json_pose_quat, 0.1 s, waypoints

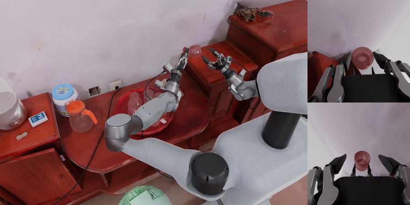R 605 -202 347, 76 47 45, 52 -3 -86, 95. L 634 -94 358, 60 -70 38, -51 2 86, 65. Camera -151 453 1053, 59 -27 -76, -42 -91 0
{"right": {"position": [0.605, -0.202, 0.347], "rotation": [0.672, -0.492, 0.188, -0.521], "gripper": 0.095}, "left": {"position": [0.634, -0.094, 0.358], "rotation": [0.708, 0.551, 0.090, 0.432], "gripper": 0.065}}

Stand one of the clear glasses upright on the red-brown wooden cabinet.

{"right": {"position": [0.605, -0.203, 0.347], "rotation": [0.670, -0.492, 0.189, -0.523], "gripper": 0.094}, "left": {"position": [0.640, -0.102, 0.368], "rotation": [0.709, 0.544, 0.097, 0.438], "gripper": 0.049}}
